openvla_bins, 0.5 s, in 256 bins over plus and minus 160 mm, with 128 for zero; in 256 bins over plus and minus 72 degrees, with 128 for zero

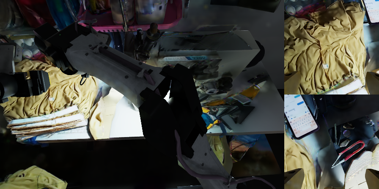R -133 -100 550, 18 -15 97, 96 26 -14, 73. L -334 -47 472, -6 -27 96, 100 -4 5, 80. Camera 649, 3 -50 -87

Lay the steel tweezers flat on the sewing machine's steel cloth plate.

128 128 129 128 128 128 200 128 128 128 128 128 128 216
